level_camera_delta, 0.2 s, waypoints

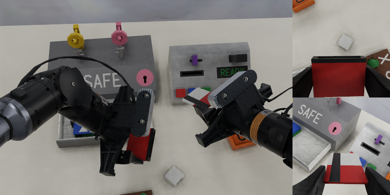R 125 540 341, -45 56 69, 79 -11 60, 47. L -13 574 272, 52 85 2, -18 13 -97, 62. Camera 729, 0 84 55, 100 0 0

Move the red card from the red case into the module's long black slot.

R503508534488522497455 L500500500500500500459
